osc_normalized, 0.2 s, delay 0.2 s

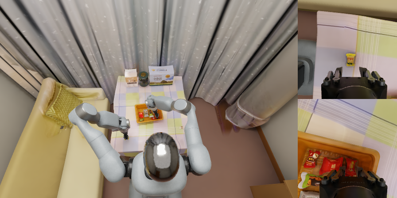R 528 -54 18, -8 -17 -98, -95 -30 13, 28. L 334 234 61, 0 0 -100, 100 9 0, 46. Camera -125 44 1415, 53 -2 -85, -5 -100 -1

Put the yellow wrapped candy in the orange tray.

[0.004, 0.001, 0.013, 0.004, -0.001, 0.001, 0.45, 0.000, 0.000, 0.000, 0.000, 0.000, 0.000, 0.08]
